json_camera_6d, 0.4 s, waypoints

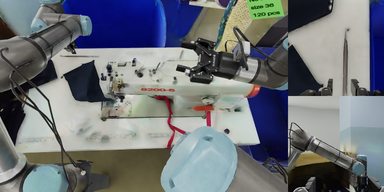R 106 -124 528, -97 -23 8, 24 -87 43, 88. L -394 -263 978, -2 44 90, -2 -90 44, 34. Camera 851, 2 -44 -90
{"right": {"position": [0.106, -0.124, 0.528], "rotation": [0.028, -0.434, -0.900, 0.244, -0.870, 0.427], "gripper": 0.088}, "left": {"position": [-0.394, -0.263, 0.978], "rotation": [-1.000, 0.008, -0.022, -0.017, -0.896, 0.445], "gripper": 0.034}}

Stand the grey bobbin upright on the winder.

{"right": {"position": [0.106, -0.124, 0.528], "rotation": [0.028, -0.433, -0.901, 0.244, -0.871, 0.427], "gripper": 0.087}, "left": {"position": [-0.405, -0.279, 0.866], "rotation": [-1.000, 0.008, -0.021, -0.017, -0.898, 0.439], "gripper": 0.034}}
